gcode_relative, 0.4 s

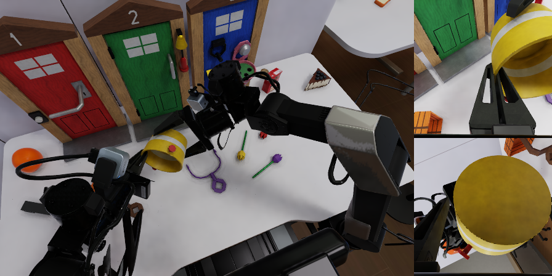R 313 69 226, -2 94 -35, -27 -34 -90, 93. L 309 128 229, 74 -59 -31, -64 -77 -7, 3. Camera 66 70 677, 46 -16 -88, -34 -94 0

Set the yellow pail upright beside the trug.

T1 G91 G1 X0.0 Y-32.1 Z12.7 A0.0 B0.0 C0.0 S93.6
T2 G91 G1 X1.1 Y0.1 Z-1.7 A0.3 B0.5 C0.0 S0.0
